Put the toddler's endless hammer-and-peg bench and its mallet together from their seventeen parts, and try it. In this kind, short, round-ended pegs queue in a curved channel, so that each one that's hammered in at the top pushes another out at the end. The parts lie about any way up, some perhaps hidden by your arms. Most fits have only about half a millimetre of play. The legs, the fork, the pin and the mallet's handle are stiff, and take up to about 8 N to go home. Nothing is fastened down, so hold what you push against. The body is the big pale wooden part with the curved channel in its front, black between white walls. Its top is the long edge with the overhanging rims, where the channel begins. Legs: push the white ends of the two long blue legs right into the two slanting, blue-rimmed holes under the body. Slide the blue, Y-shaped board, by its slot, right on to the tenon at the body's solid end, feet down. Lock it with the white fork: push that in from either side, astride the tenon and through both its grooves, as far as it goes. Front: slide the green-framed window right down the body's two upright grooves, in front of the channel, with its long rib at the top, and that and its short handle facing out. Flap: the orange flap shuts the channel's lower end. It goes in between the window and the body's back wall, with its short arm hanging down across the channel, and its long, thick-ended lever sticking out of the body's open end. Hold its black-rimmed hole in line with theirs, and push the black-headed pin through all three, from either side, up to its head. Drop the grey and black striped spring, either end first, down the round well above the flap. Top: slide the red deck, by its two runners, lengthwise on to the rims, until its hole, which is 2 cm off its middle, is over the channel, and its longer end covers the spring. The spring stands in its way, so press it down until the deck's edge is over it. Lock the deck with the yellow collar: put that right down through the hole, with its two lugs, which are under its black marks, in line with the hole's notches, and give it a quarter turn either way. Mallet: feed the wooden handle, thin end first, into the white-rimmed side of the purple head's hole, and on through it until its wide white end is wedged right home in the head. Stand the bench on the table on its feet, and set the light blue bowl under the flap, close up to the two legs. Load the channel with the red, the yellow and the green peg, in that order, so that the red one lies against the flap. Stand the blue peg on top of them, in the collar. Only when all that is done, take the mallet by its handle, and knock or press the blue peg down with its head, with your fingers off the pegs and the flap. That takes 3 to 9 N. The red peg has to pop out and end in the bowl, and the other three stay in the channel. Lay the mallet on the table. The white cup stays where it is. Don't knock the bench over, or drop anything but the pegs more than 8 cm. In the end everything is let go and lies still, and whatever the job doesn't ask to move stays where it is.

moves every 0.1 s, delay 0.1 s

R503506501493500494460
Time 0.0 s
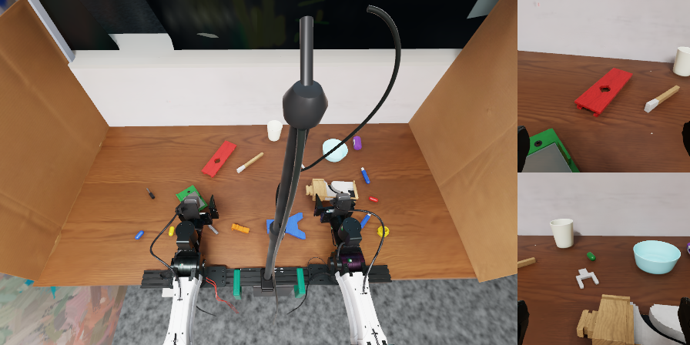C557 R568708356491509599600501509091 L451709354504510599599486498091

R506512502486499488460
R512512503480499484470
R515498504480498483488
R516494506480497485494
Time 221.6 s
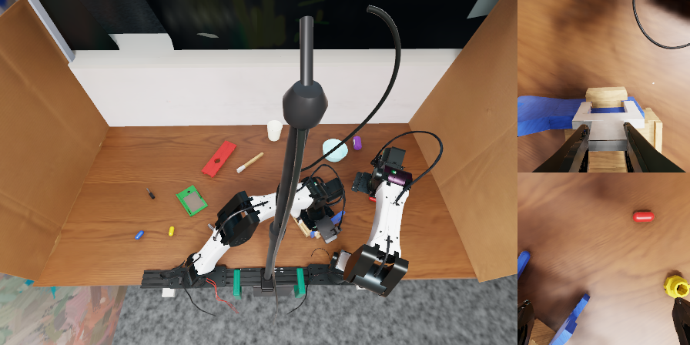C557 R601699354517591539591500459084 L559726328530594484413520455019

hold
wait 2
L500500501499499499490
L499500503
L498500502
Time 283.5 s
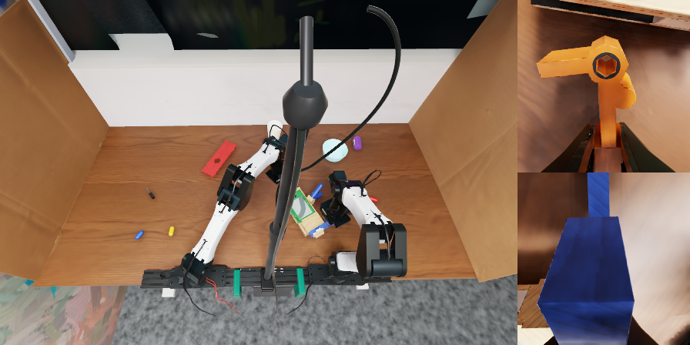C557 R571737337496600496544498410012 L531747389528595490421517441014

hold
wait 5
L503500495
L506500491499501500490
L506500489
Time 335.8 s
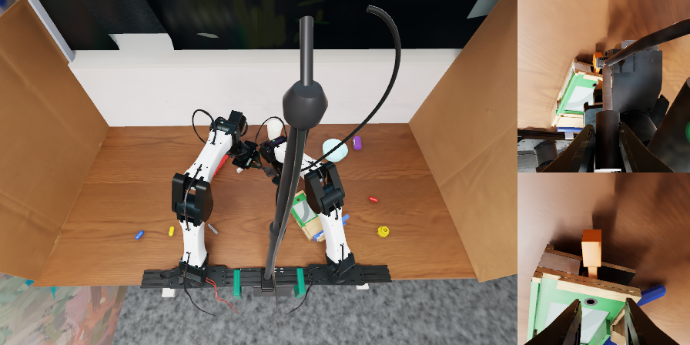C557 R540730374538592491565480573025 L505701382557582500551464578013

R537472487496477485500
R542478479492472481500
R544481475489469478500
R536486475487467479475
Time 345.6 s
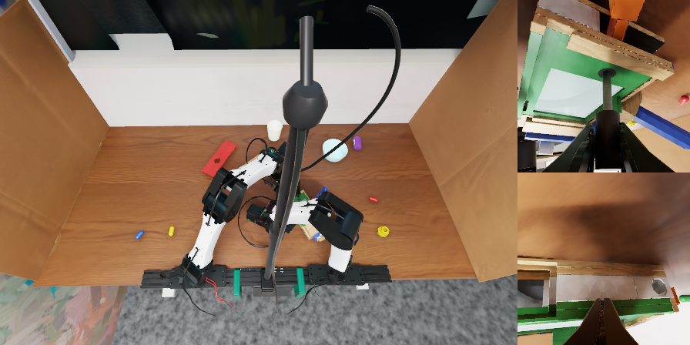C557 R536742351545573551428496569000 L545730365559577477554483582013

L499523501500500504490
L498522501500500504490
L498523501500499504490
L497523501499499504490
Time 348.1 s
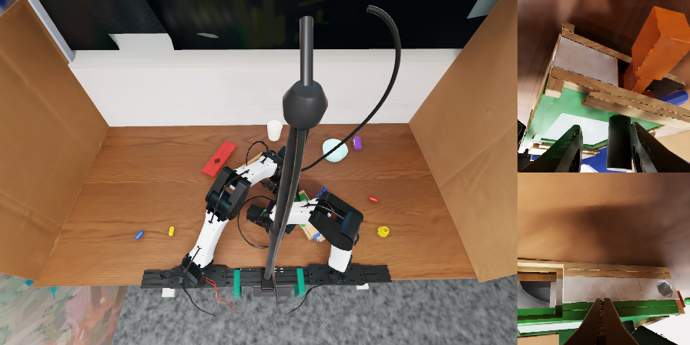C557 R536741347548573549429500570000 L540736366555579474555490583028

R497470495491504506500 L462440534526508496500
R526466503489507508500 L449441538530508497500
R543464509489507510500 L439446538531508500500
R556470503489507511500 L431455531530508504500
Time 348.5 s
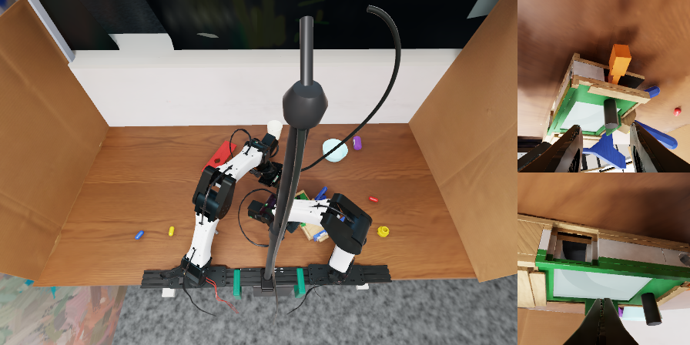C557 R544730347548580537436502577000 L524723378555583490557471577028

R564478493488506509500 L427462523528509507500
R563486481489505508500 L425467516527509510500
R560489476491505509500 L424467512527509512500
R550498473494506509526 L422468505525510514500
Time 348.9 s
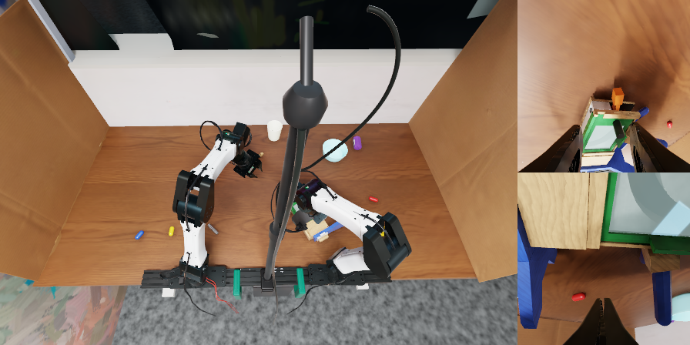C557 R568722344544587524449502586000 L498715385548587509562459567028

R541505474497506508526 L421468501524510516500
R522519482497504505516 L420471494522510519500
R509528491498502502500 L421472489521510521500
R500523498 L422474482518511523500
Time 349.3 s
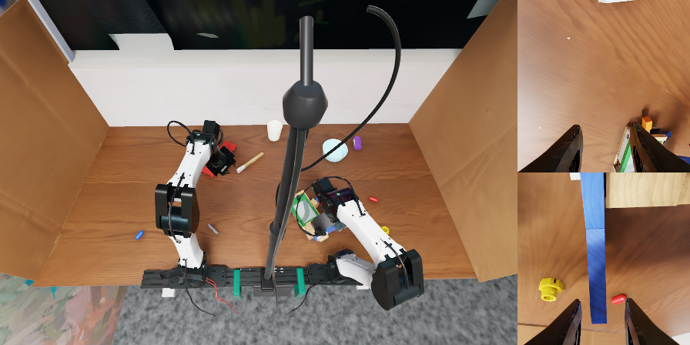C557 R579726337541589520457499590025 L471709384534591524570458557028

R499513498 L422475477517511524500
R498505501 L424477470514511526500
R498503502 L426478464511511527500
R498503501 L430480458508511528500
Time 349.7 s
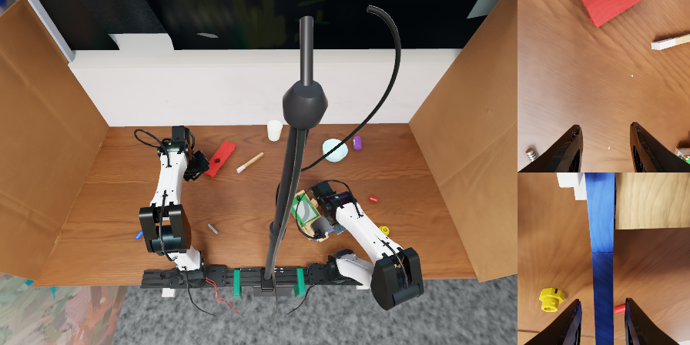C557 R580728336541589519457501590025 L446705376515593535581468549028

R498503501 L432482454505510529500
R498503501 L441484451502509527500
R499502501 L449486451500508525500
L462489456499504519500
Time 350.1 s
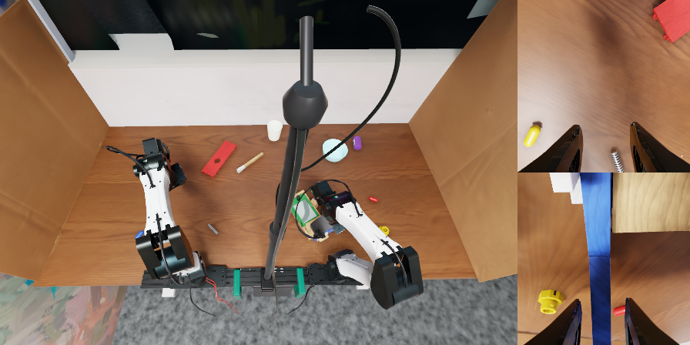C557 R579729337540590518457501590025 L425702361493593537588488546028

L472492462499500514500
L485493476499500509500
L494493486500502506500
L500493493500503504500
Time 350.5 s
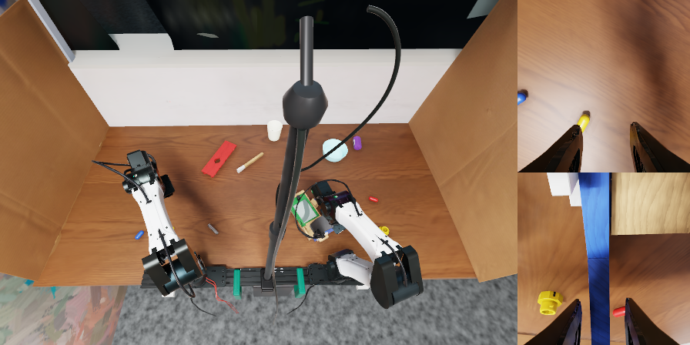C557 R579729337540590518457501590025 L417701353484592535588497548028

L501493494501502503500
L502493495501502503500
L502493495501501503500
L501494496
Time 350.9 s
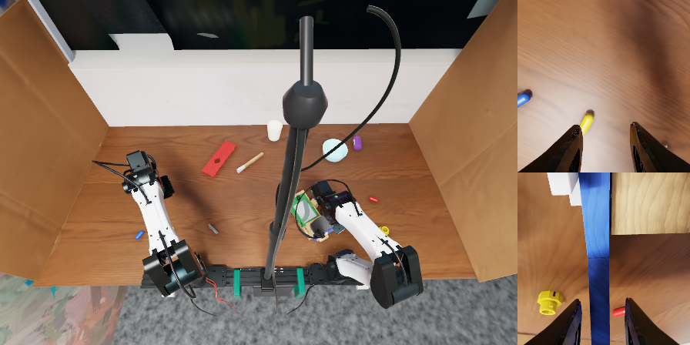C557 R579729337540590518457501590025 L417701352483592536588498547028

L501496498
hold
hold
hold
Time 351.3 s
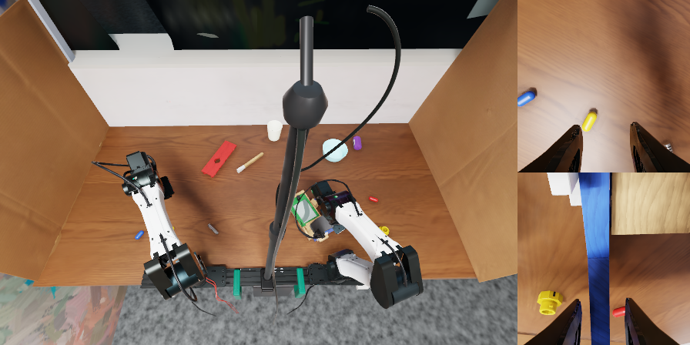C557 R579729337540590518457501590025 L417700351482592536588499547028

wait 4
L501499501
L500499501
L500499501
hold
hold
R499509499
R498517499
R498522497
R499522497
R499520498
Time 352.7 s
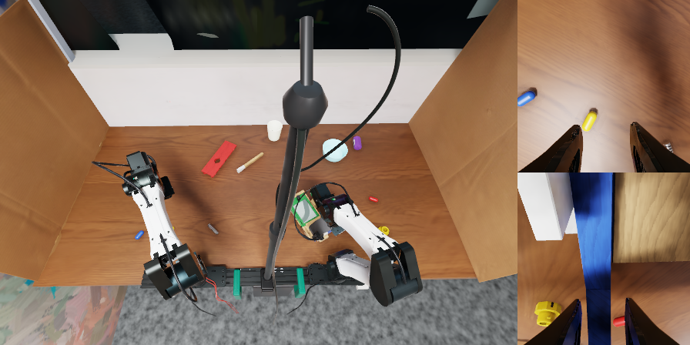C557 R579736336540590518457501590025 L417700351482592536588499547028

R499517499
R499510499
R499504499
hold
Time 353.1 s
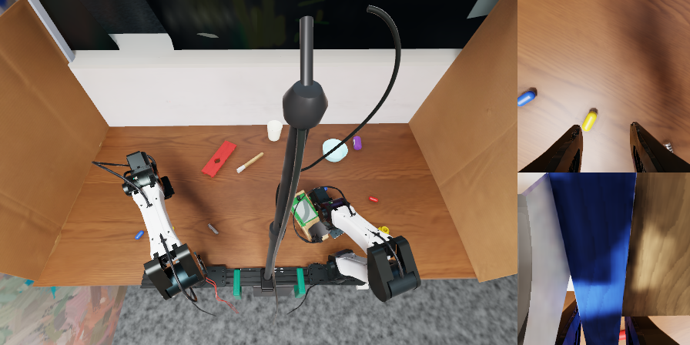C557 R579740336540590517457502590025 L417700351482592536588499547028

hold
hold
hold
hold
hold
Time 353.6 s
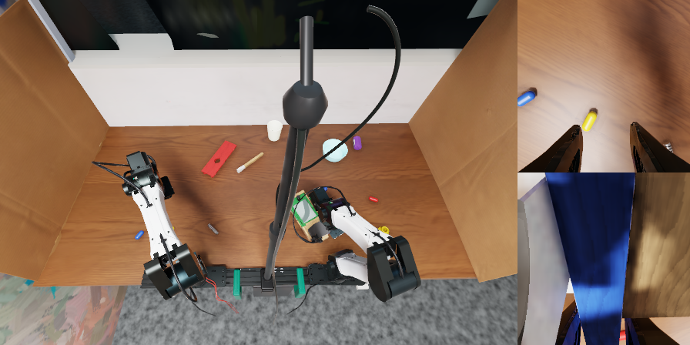C557 R579740336540590518458501591025 L417700351482592536588499547028

hold
hold
R500500500500499500475
R500500500500499500475
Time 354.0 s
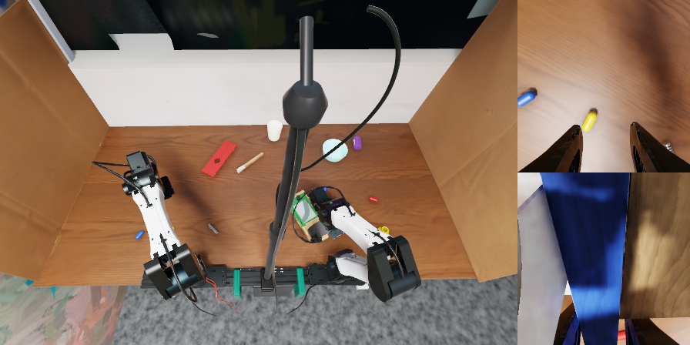C557 R579740336540590518458501591012 L417700351482592536588499547028

R500500500500499500489
R500500500500499500489
R500500500500499500489
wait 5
R500490499500501500490
R501481499501502500490
R496473509506506502490
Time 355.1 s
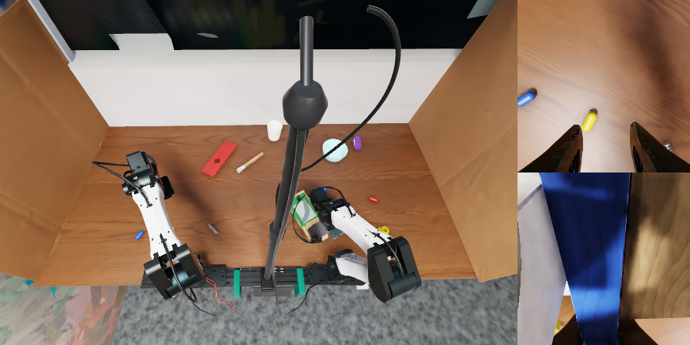C557 R580740334541590516457503590012 L417700351482592536588499547028

R491466523514510504490
R481470541523515507490
R475476551529519510490
R470480558533522513490
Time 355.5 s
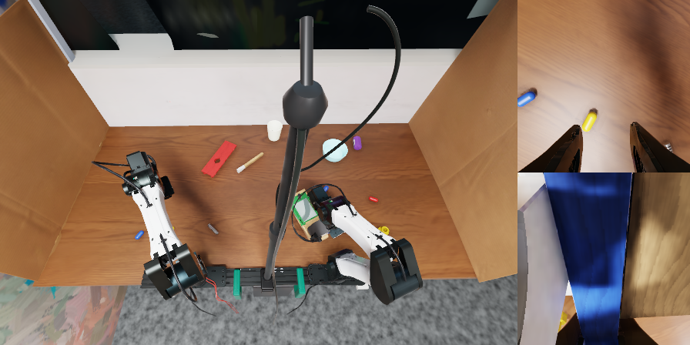C557 R576737338539590521463495593012 L417700351482592536588499547028

R469481557534523514490
R467481554533523516490
R466481553532523517490
R465480551531523519490
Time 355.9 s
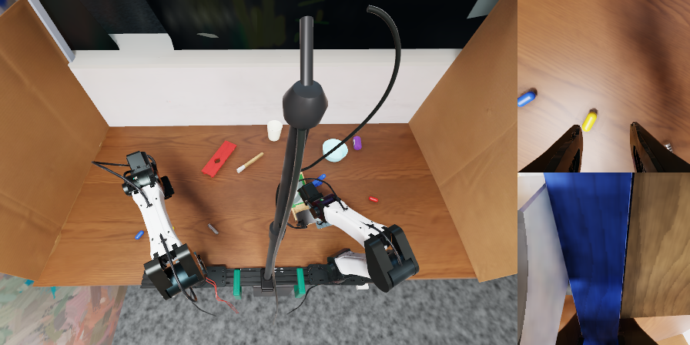C557 R566738351531587538479468592012 L417700351482592536588499547028

R465479549531523520490
R463477547530522522490
R463476546530522523490
R462477542528522525490
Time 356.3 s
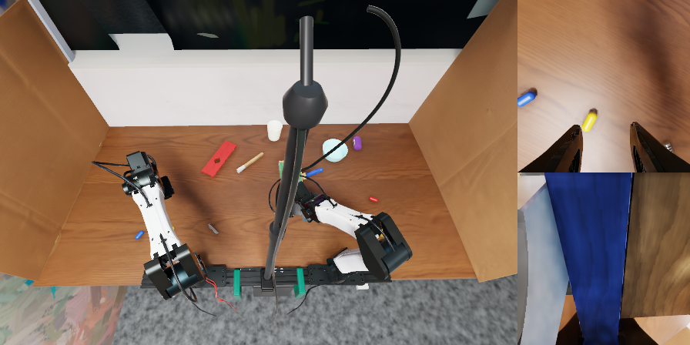C557 R555739361523582553499446584012 L417700351482592536588499547028

R461477539526522526490
R460478535525521528490
R458478534524520531490
R455478530522518533490
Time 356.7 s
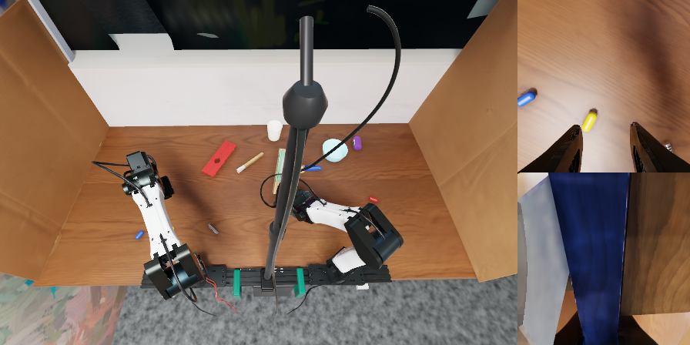C557 R544738369515573567522432569012 L417700351482592536588499547028

R457479526520517533490
R456480523518516534490
R456480521517515535490
R457481517515514536490
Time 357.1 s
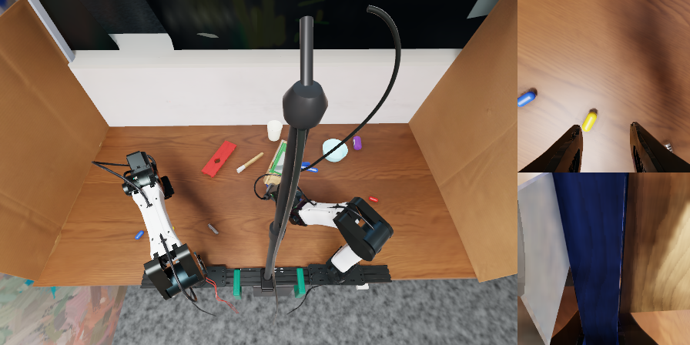C557 R532736374504563577548431554012 L417700351482592536588499547028

R457481515514513536490
R458482511512512536490
R460482509511512536490
R462482507510511536490
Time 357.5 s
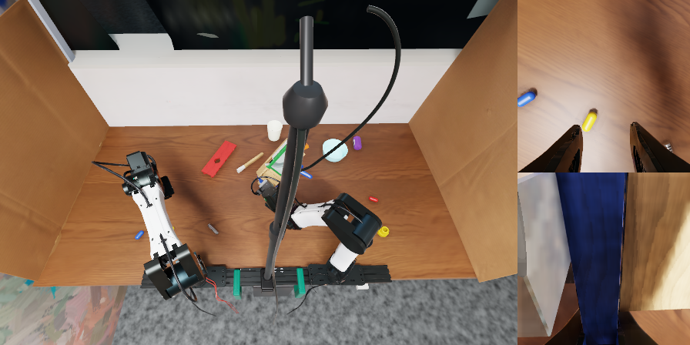C557 R519735376492554584572445542012 L417700351482592536588499547028

R463482506509511535490
R466482504508510535490
R468481503508510534490
R470482501507509533490
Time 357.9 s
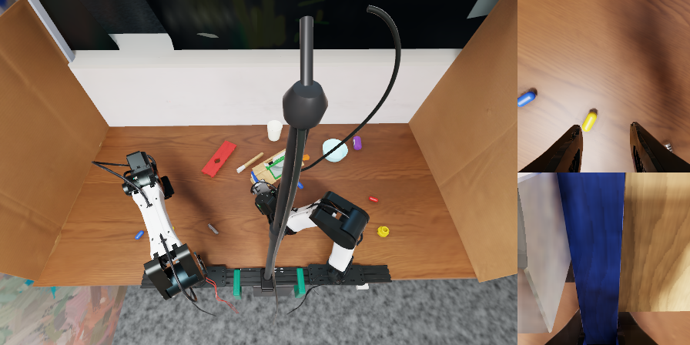C557 R507734375480545587589471536012 L417700351482592536588499547028

R473482500507509532490
R477484499506508528490
R482487499506508524490
R490496502506507515490
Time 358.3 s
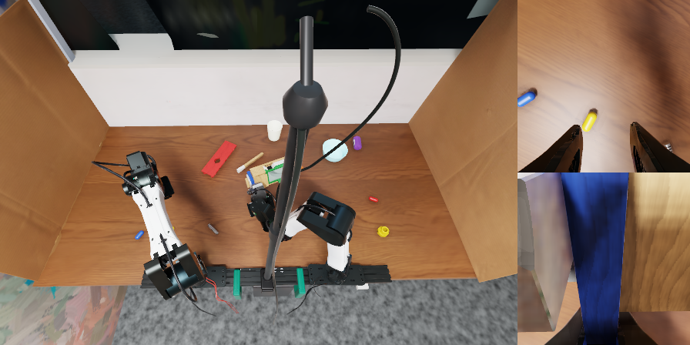C557 R497734371469535588594498534012 L417700351482592536588499547028

R496503505506506507490
R502501506505506502490
R504498506503505500490
R504497506502504500490
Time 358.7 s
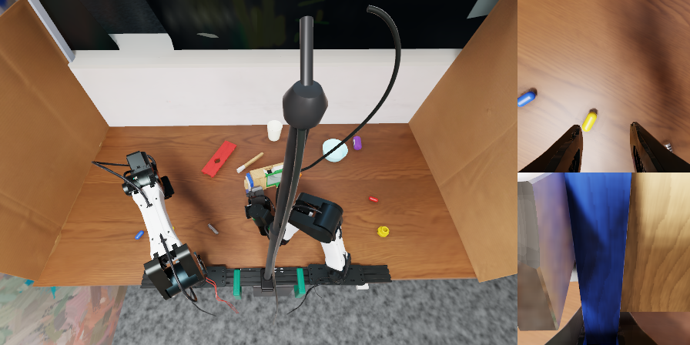C557 R495735371469530590595502532012 L417700351482592536588499547028

R503496506502504501490
R503496506502504501490
R503496506502504501490
R503496505502504501490
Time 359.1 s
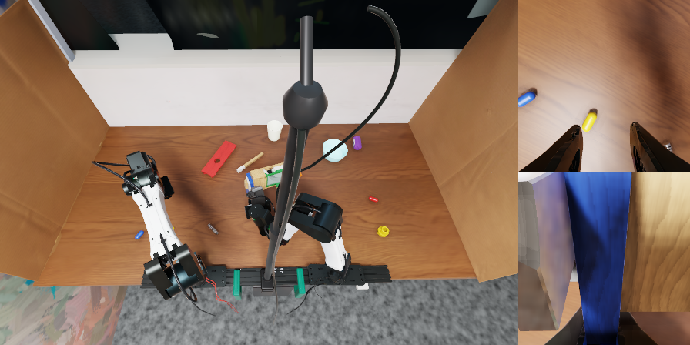C557 R496735371469530590595502531012 L417700351482592536588499547028

R501496505501503501490
R500496504
R499495503
R498496503
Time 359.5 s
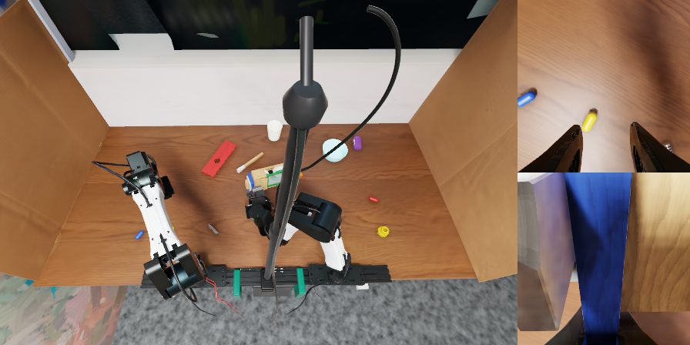C557 R496736372471530591595502530012 L417700351482592536588499547028

R497496502
R497496502
R497496501
R498497501
